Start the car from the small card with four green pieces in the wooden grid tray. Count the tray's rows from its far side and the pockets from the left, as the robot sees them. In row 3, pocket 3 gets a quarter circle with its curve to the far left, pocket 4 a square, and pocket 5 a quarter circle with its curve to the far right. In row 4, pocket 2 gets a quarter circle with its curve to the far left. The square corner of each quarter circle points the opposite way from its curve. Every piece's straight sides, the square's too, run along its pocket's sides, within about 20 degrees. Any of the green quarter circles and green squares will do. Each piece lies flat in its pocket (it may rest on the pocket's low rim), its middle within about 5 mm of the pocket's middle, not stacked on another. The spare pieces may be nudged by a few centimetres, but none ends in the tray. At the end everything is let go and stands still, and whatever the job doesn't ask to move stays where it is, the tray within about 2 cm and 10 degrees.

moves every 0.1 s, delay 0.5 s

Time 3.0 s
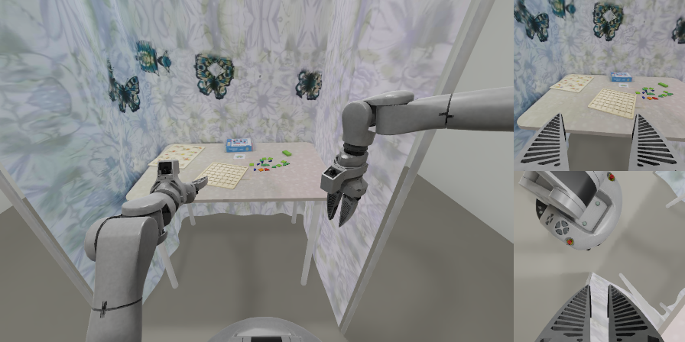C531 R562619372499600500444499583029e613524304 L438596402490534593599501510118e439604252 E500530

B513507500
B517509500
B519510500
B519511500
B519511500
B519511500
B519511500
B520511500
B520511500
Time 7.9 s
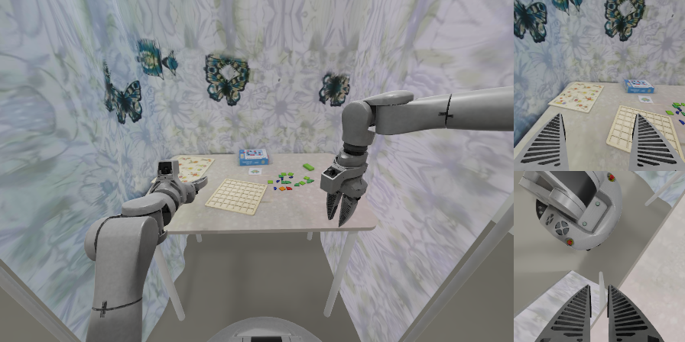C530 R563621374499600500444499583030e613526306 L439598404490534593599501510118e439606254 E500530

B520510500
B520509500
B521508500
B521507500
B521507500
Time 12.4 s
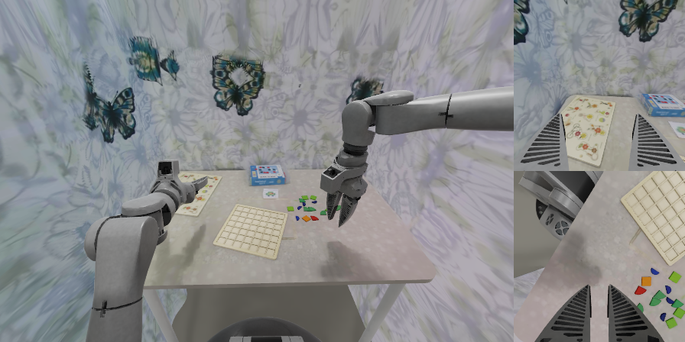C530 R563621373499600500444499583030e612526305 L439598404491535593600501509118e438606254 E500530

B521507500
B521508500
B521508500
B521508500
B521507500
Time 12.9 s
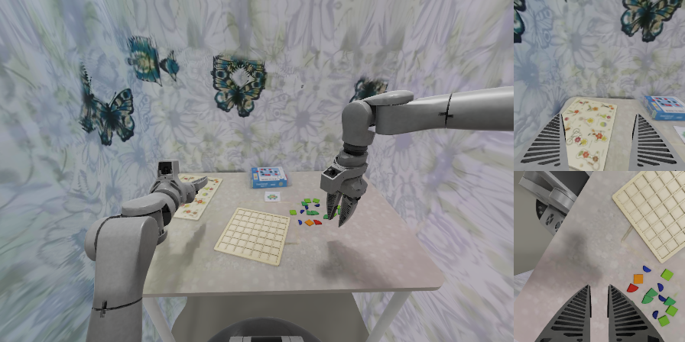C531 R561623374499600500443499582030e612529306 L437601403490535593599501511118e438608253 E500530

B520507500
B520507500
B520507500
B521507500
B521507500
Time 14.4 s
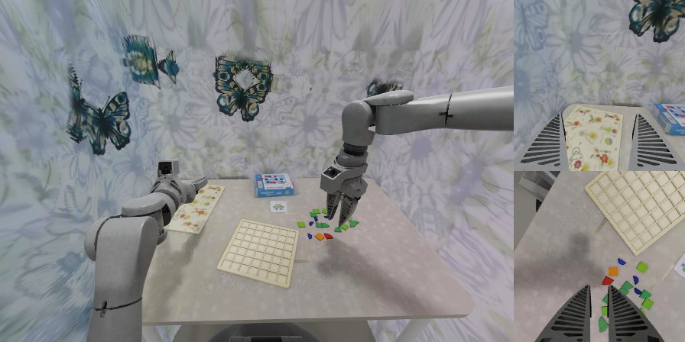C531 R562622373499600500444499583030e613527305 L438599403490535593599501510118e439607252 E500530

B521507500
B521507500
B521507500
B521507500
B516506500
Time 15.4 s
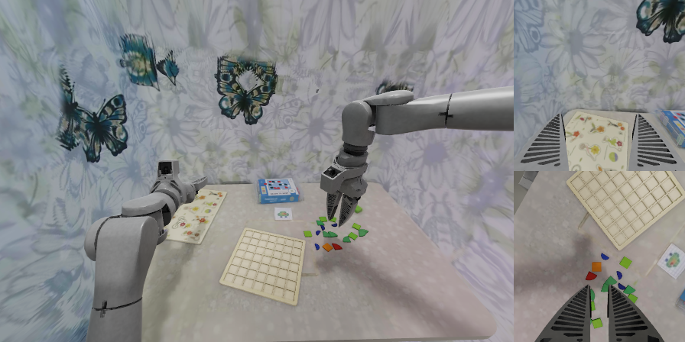C531 R563619374499600500443499582030e613524306 L438596404489535593599501511118e440604253 E500530

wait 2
R505506500499499500500
R510512500
R515519499500498500500
R519522500500497500500e504496495
R524528500499497500500e504496496
R524525505501496500500
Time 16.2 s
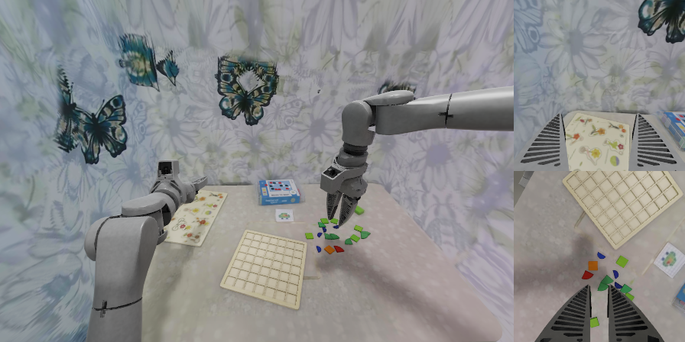C530 R564619378499600500443499582030e614525310 L439597408490535593599501510118e440604257 E500530

R523526503501496500500
R524528500
R517521499499498500500
R512515498e499497501
R506508498e499494501
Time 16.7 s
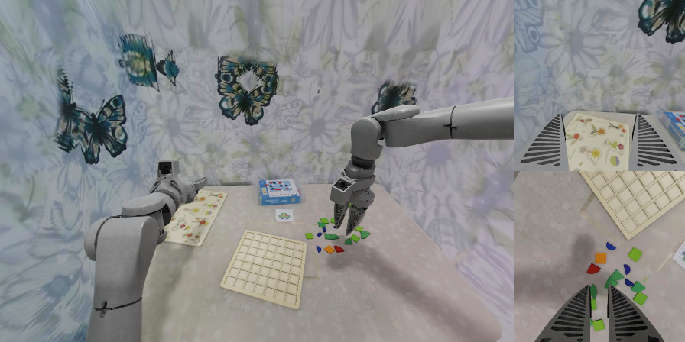C530 R572630378499600500440500580030e615525308 L439597408490535593599501510118e440604257 E500530

R500498503
R498497502
R498499501
R498499501
R498499500
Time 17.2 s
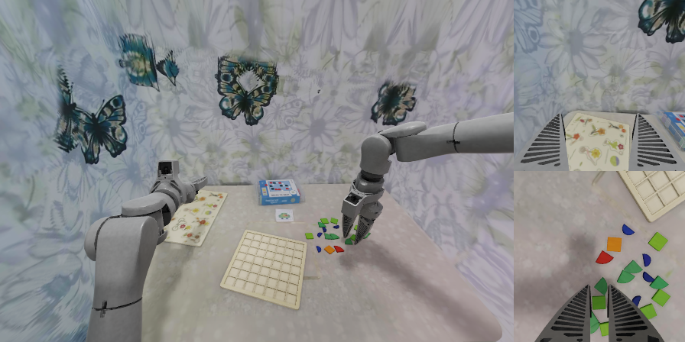C530 R581640378499600499437500578030e616528307 L439597408490535593599501510118e440604257 E500530

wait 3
R498500501
R498502500501501500500
R499503500
R501504499
R503504500e497493503
R503505499e497492503
R502501502
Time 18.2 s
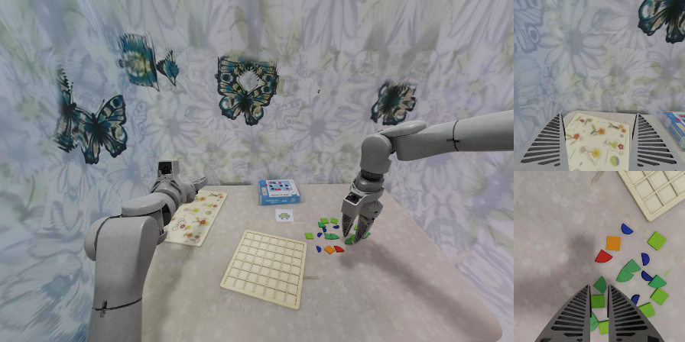C530 R580640379499600500437499577030e616527307 L439597408490535593599501510118e440604257 E500530

R502502501
R503505499
R503505498
R503506497
R503506497
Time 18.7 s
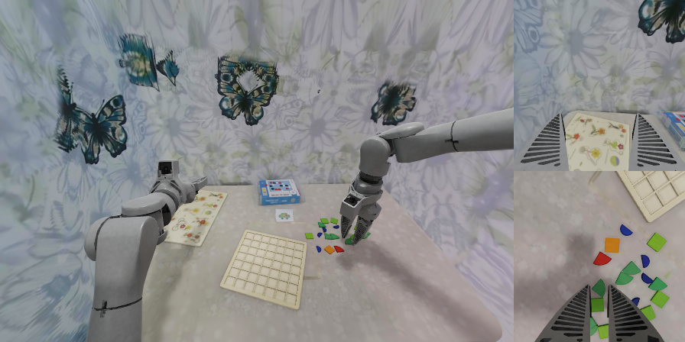C530 R579641379498600500437499578030e616526308 L439597408490535593599501510118e440604257 E500530

R503506496e497495503
R503506496e497495503
R502502501
R502502500
R502503498
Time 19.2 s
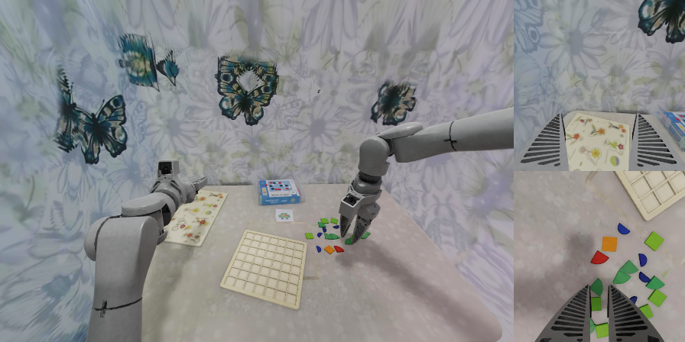C530 R579641380498600501437498578030e615525308 L439597408490535593599501510118e440604257 E500530

R502503498
R502503497
R502503497
R502503497
R502502497
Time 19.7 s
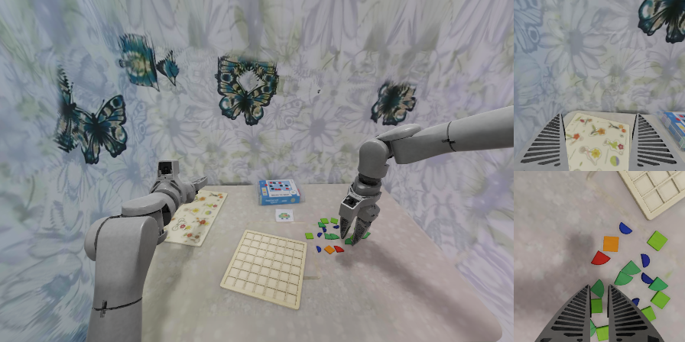C530 R579643379498600501437498578030e615524309 L439597408490535593599501510118e440604257 E500530

R502502498
R502502498
hold
hold
hold
R500501500
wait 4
R500501500500500500487
R500501500500500500487
R500500500500500500492
hold
hold
hold
R500500500500500500506
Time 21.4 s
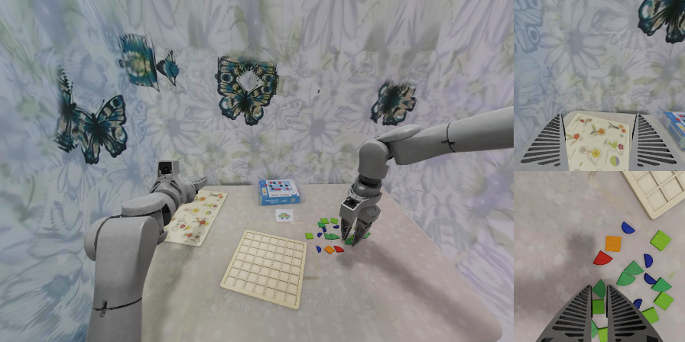C530 R580644379499600500437499578023e615524309 L439597408490534593599501510118e440604257 E500530

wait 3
R500492500
R499483500
R488477499500502500500
R478475499
R462475499501504500500
R450475498501505500500
R439483495501506499500
R434491493501507499500e470488524
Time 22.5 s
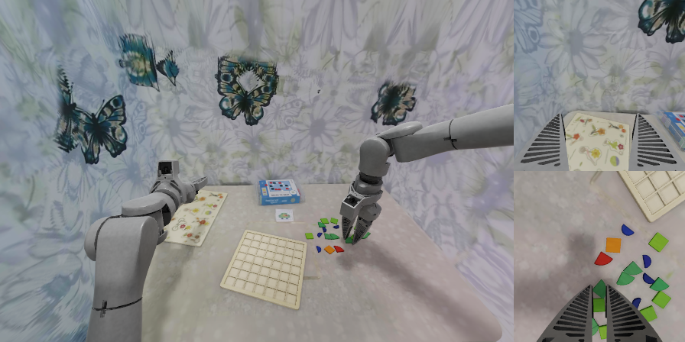C530 R579641378499600499438500578022e615523309 L439597408490534593599501510118e440604257 E500530

R432497491501506500500
R432498491501506499500
R432502490501506499500
R432505489500506499500
R439511490500506500500
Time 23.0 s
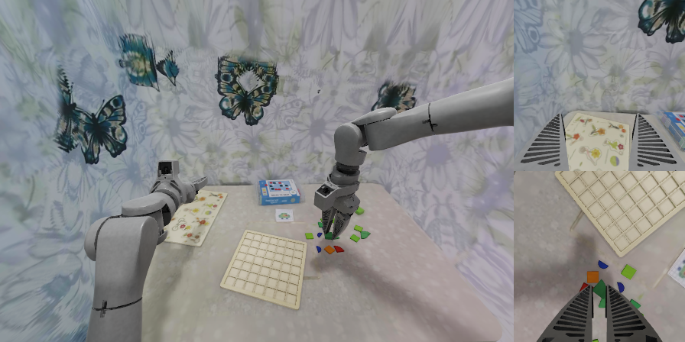C530 R557632374499600499445500584022e608518314 L439597408490534593599501510118e440604257 E500530

R445515492500505500500
R457516492500504499500
R464513494500503500500
R476509496500503500500
R484507498
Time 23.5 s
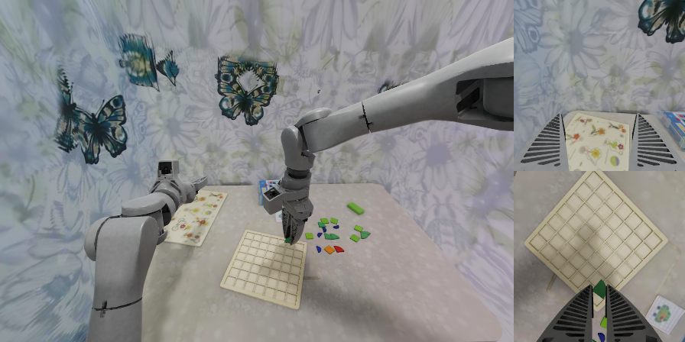C530 R524632370499600500455500589022e589518326 L439597408490534593599501510118e440604257 E500530

R491503499
R495499500
R498497501
R498498502
R498498502
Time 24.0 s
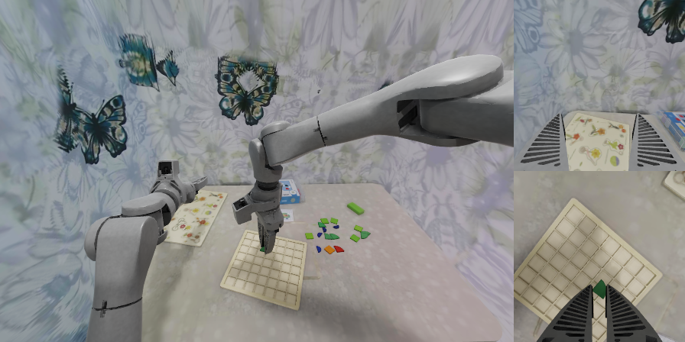C530 R506639367499600500461500592022e573525330 L439597408490534593599501510118e440604257 E500530

R498497501
R499498501
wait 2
R498501500
R497503500
R498503499
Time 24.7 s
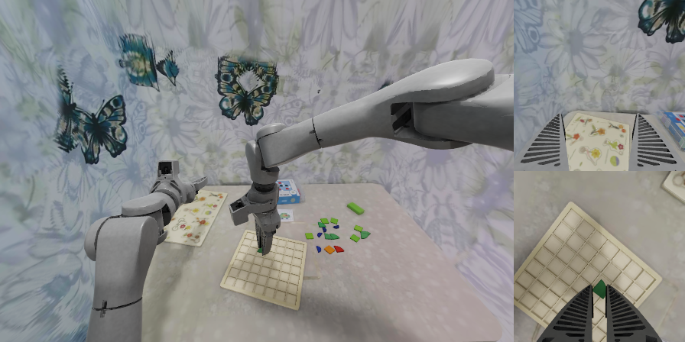C530 R505639366499600500461500592022e572526330 L439597408490534593599501510118e440604257 E500530

R499504499
R499504500
R499505499
R500504500
R500503500
R501502501
hold
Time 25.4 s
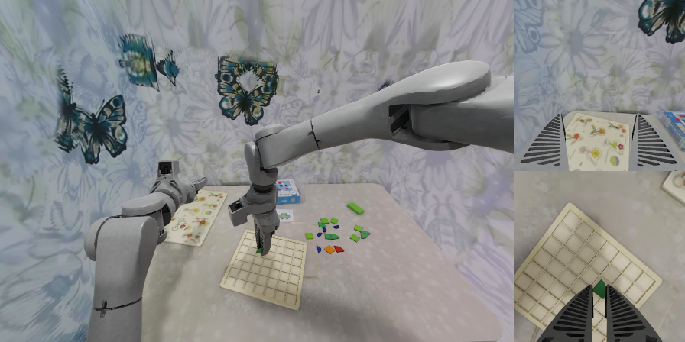C530 R504640366499600500461500592022e571527330 L439597408490534593599501510118e440604257 E500530

hold
R501501501501499500514
R501501501501499500509
R501501500500500500505
hold
hold
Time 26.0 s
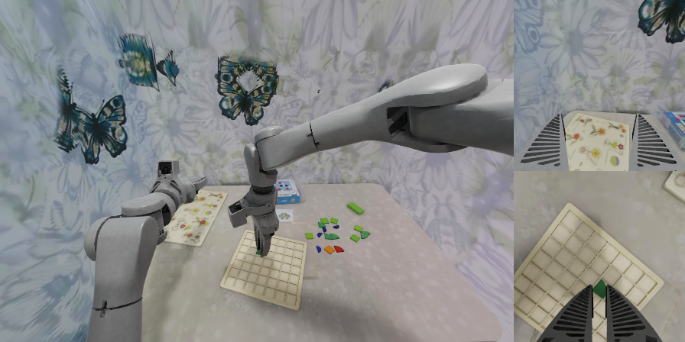C530 R504641366499600500461500592022e571528330 L439597408490534593599501510118e440604257 E500530

hold
R501492500
R501483500
R509477503501503500500
R517475506501506500500
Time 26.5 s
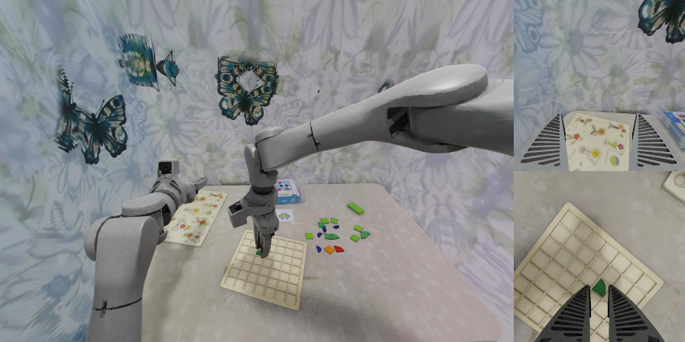C530 R504641366499600500461499592031e571527330 L439597408490534593599501510118e440604257 E500530

R531480510500511500500
R540485513500514501500
R550492515500517501500
R557496516500519500500
R560499516500520500500
R559499516500520500500e534508486
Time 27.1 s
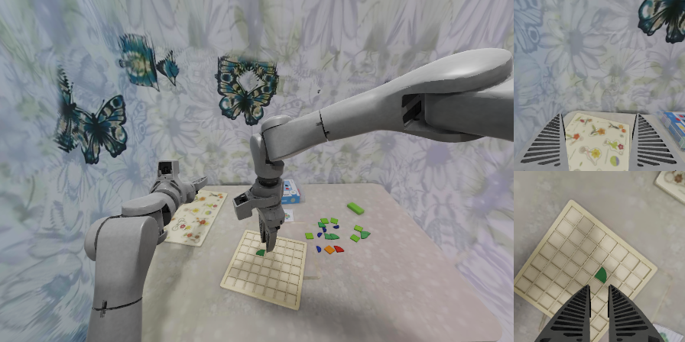C530 R509634368500600501466499594031e576523329 L439597408490534593599501510118e440604257 E500530

R560503515500520500500e531513485
R559509515500520500500
R554513514500518500500
R547515513500516500500
R538515509499512500500
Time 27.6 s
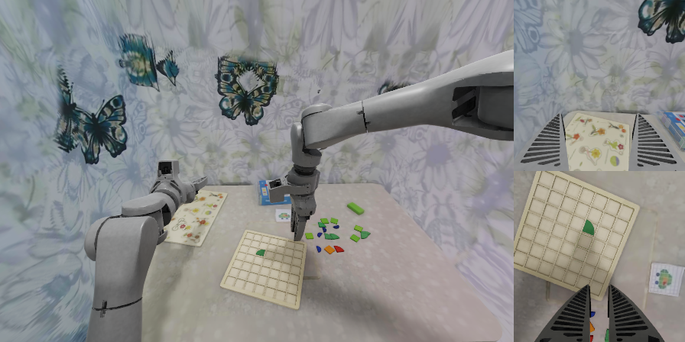C530 R535631375499600501494499600031e591522325 L439597408490534593599501510118e440604257 E500530

R530514506499510501500
R519511503499507501500
R511508501499505501500
R503504500
hold
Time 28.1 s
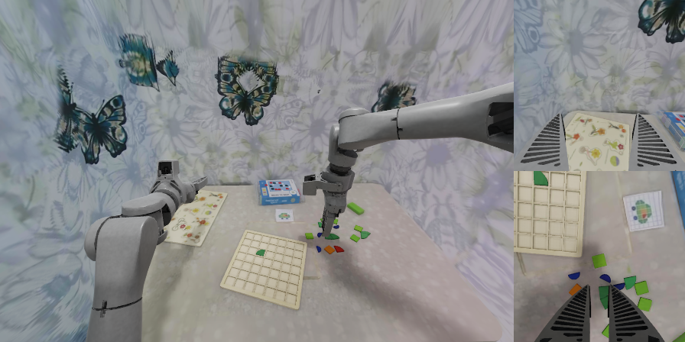C530 R560636383500600502523498597031e602528319 L439597408490534593599501510118e440604257 E500530

R497500499
R497500499
R497500499
hold
hold
